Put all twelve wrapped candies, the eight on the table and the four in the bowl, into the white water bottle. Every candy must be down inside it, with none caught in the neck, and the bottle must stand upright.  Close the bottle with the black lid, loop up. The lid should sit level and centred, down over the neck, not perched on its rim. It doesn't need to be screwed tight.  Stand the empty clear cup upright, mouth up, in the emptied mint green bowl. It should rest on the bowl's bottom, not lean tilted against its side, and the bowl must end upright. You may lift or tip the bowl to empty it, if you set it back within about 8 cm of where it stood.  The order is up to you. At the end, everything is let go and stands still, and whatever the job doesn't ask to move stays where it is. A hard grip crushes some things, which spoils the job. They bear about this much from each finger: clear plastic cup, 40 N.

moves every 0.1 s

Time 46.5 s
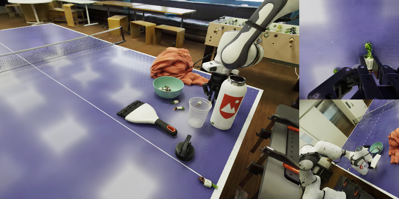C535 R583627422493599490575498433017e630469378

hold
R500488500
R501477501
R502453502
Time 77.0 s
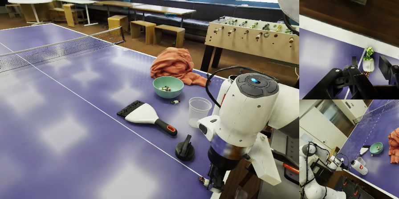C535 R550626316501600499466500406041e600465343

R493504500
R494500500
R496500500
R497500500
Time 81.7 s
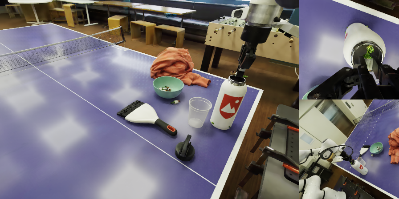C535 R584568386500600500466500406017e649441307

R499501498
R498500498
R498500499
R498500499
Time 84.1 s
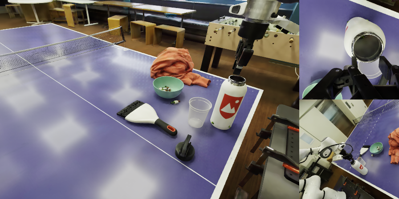C535 R580565388498600501466500406041e648441307

R449516534503520500500
R439533542504527501500
R435548543504532504500
R449542532501526505500
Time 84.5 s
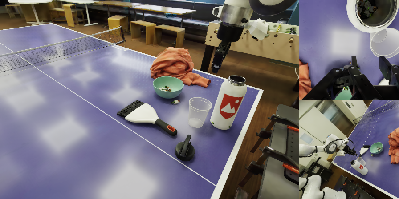C535 R564570400497600509444506417041e641442327

R451546530501527506500
R465533522501521504500
R461541526503525505500
R455551529505530506500
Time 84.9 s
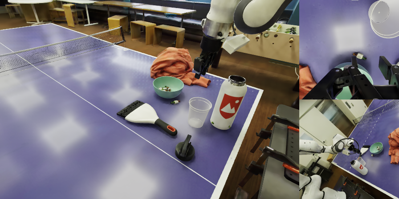C535 R553581407493599512427503432041e636447348

R454563531505531506500
R455574529504530506500
R464573525503524505500
R473568523503518503500
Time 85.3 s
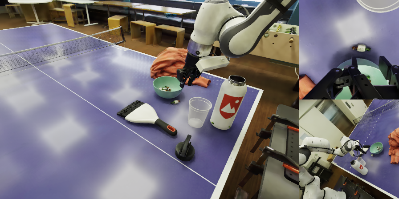C535 R542599415491598517411499455041e625459363

R482553518503511501500
R488539515503507500500
R492521511503504500500
R495509507503502500500
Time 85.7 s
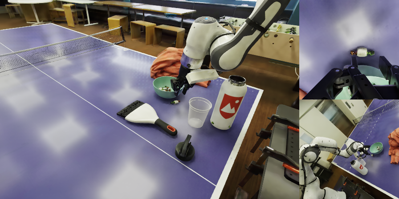C535 R539612418490598517408498461041e618468370

R498502505504501499500
R500500503504501499500
R501500501503501499500
R501500500503501499500
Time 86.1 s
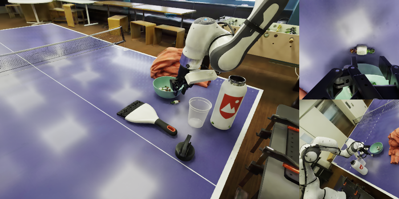C535 R538612419490598518408498461041e617469370

hold
hold
hold
R502498501
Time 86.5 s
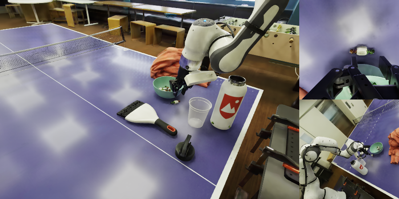C535 R538612419491598520408499462041e616469369

R502498501
R502498501
R501498500
R501498499
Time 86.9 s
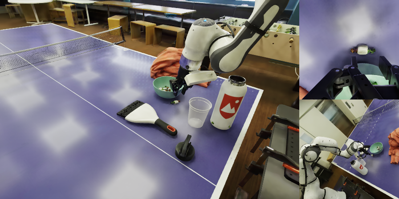C535 R538612419491598520407499462041e616469369

R501498499
R501499499
R501500498
R502500498
R502500498
R501510500
R500520502
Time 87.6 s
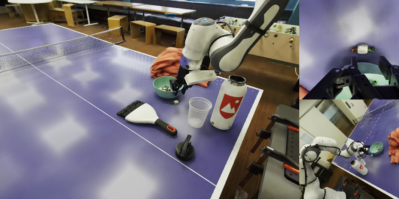C535 R538612419491597520408499462041e616469369

R499528504
R496535505
R493535506
R490534508
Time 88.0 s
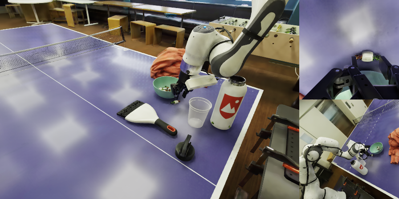C535 R540619419492598520408500462041e614472371

R489530509
R489528510
R489521509
R490516508
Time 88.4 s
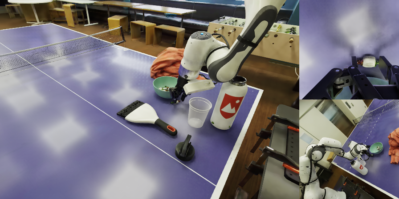C535 R539624420492598519408500462041e611476372

R492512506
R493510506
R494510505
R494510505
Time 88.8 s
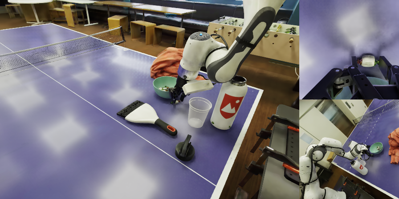C535 R538624421492598520408500462041e611477373

R495509504
R496507503
R498504502
R499501501501500500460
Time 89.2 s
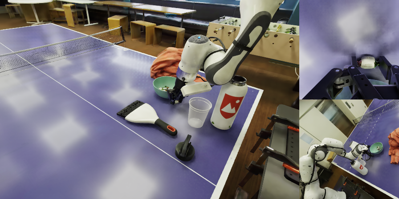C535 R537627422491598520408499462041e609479374

R500498500501500500460
R501497499501500500462
R501497499500500500472
R502497499500500500475
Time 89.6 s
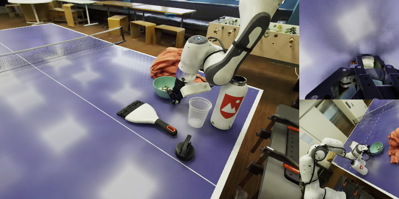C535 R537627422491597521408499462025e609480374

R502497499500500500475
R502497499500500500475
R502497499
R503497499
R503497499
R503497499
R503498498
R503499498
R502499498
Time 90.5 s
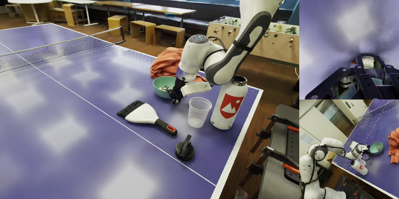C535 R537626422491597521408499462025e609479373

R501500498
hold
hold
R501488497
R502475495
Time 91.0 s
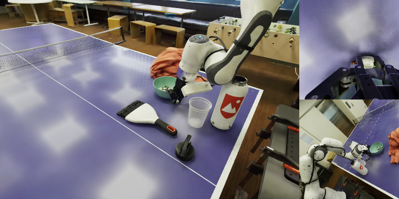C535 R537626422491597521408500462025e610477372

R506451489499500499490
R510432483
R518416476496500497490
R526407471494499496490
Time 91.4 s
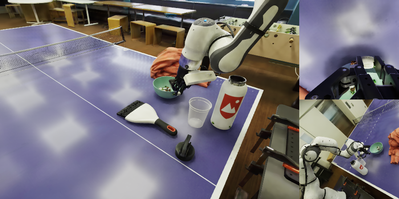C535 R537608419490597520407498463025e617466367

R537407466492498494490
R545409463491498494490
R556418459491498494490
R563425455491497494490
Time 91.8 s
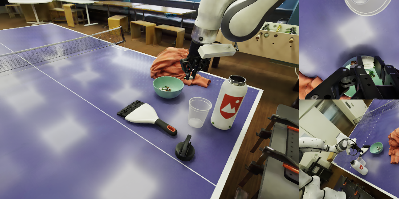C535 R548583410494599512407498464025e632450351

R569433452491497494490
R572438450492497495490
R572447449493497496490
R570455450494497497490
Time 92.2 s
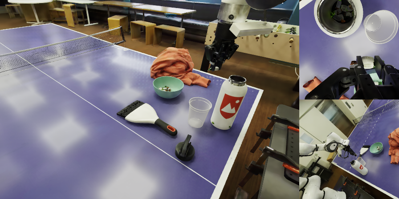C535 R568567397499600503406500465025e642441325

R559477456496497499490
R548496463498497500490
R529511473498496501490
R513519482498496502490
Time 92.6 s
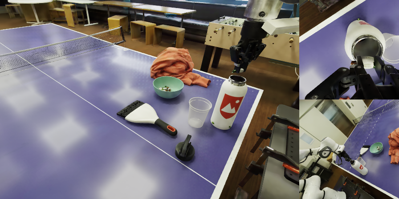C535 R585565387503600502406503465025e649441306

R499514491498496503490
R491507496498496504490
R487501498498496504490
R485499499498497504490
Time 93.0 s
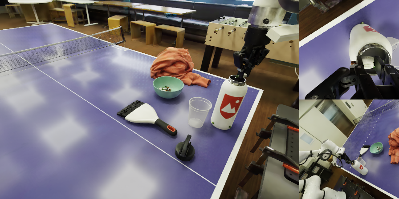C535 R587568386503600502407504465025e649441305

R485498499498497504490
R485498499498497503490
R487498499498497503490
R489499500498498502490
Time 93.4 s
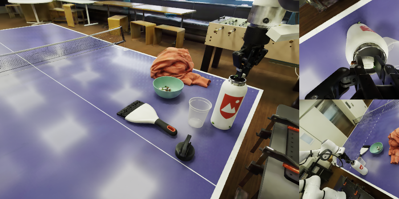C535 R585568385501600501407501463025e649441305

R491499501
R494500502
R497500501
hold
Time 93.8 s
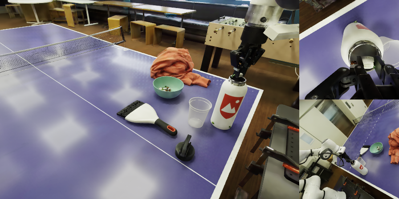C535 R583568386499600500408499462025e649441307

hold
R502499500
R503499500
R503499500
R503499500
R503499500
R502499500
R502499500
R502499499
R502499499
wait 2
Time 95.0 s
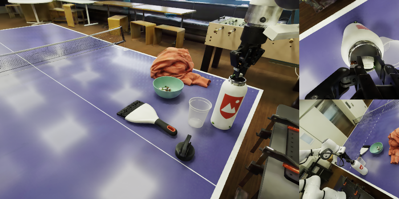C535 R583568386499600500407499462025e649441307

hold
hold
hold
hold
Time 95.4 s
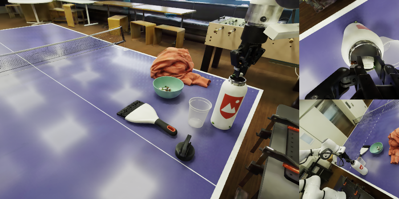C535 R583568386500600500407500462025e649441307

hold
hold
R501501500500500500517
R501501500500500500517
R501501500500500500517
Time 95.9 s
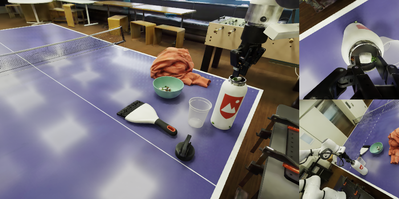C535 R583568386500600500407500462032e649441307

R500501500500500500510
hold
hold
hold
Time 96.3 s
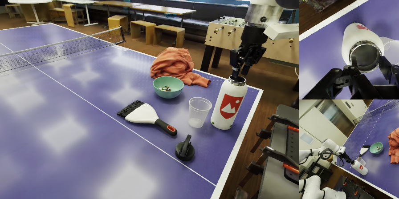C535 R583568386500600500407500462042e649441307

hold
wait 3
R494492506500499500500
R489483512500498500500
R471484531501488500500
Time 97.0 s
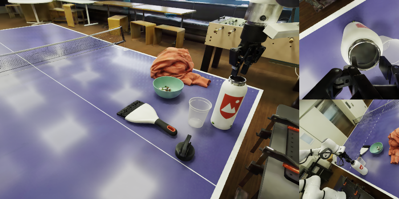C535 R582566387499600501408500461042e648441308

R456488548501478500500
R445502560501467499500
R438516565499460499500
R436527566498456500500
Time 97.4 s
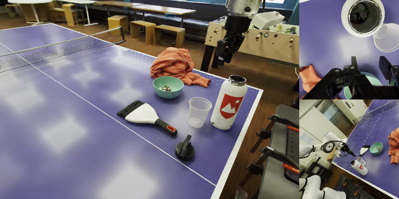C535 R570563401500600506425504434042e644441322

R436533565498454500500
R438535563499453500500
R440535561500453500500
R441535559501453500500
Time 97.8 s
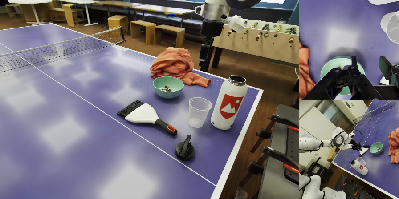C535 R556570417499600506463505407042e637447347

R443537559502453500500
R443541558503453500500
R442545558503453499500
R442555557503455498500
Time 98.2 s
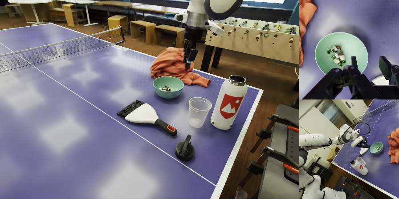C535 R542578431496600508510508401042e631458365

R444564557503456497500
R454570549503464497500
R464572542503472497500
R476563530502483497500
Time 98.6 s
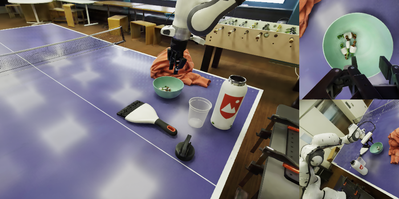C535 R532592442494599508541510409042e624473378

R483552522502490497500
R488534516502495498500
R491521512503497498500
R494512510503498498500
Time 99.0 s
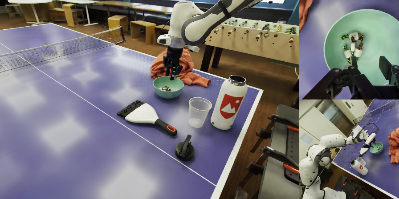C535 R528603446494600507547509412042e620482383

R496509508503498498500
R498510507503498498500
R499511506503498497500
R499511504502498498500
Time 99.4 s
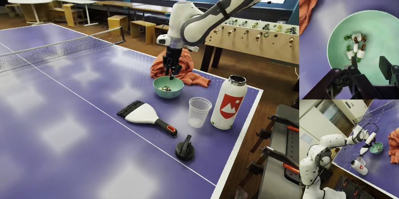C535 R528603447495599509549510413042e619483383

R498509503
R498505502
R499501502
hold
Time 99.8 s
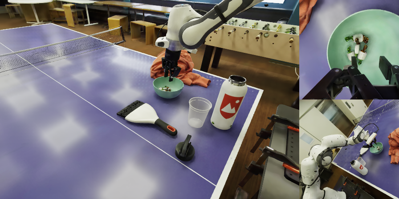C535 R527606448495599509550510414042e618485383

R501498500
R501498499
R501499499
R501499499
R501499499
R501499499
R501499499
R501499499
R500513500500501500500
R499526502500502499500
R498540503
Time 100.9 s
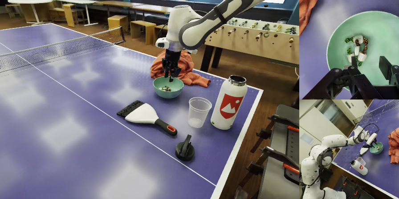C535 R528608448496600509550510414042e617486384

R494550505501503499500
R491548507502503500500
R490542507502503500500
R490534508502503501500
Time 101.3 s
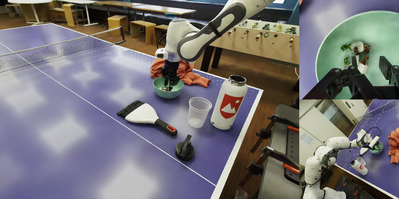C535 R528620448497600509550509414042e614494385

R491527508502503501500
R492518507502503501500
R493511506501503501500
R495510503501503500500
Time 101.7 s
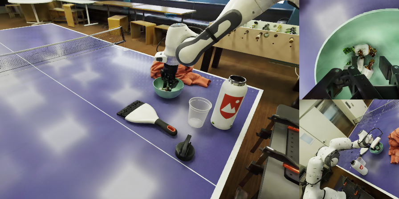C535 R527624449496599509550510414042e613498386

R496508502501503500500
R496506502501503500500
R496504502501503500500
R496504502
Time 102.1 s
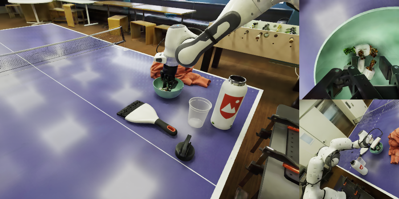C535 R527625450497599510549510413042e612499386

R497503502
R499502501
R500501501500501500460
R501500500500500500460
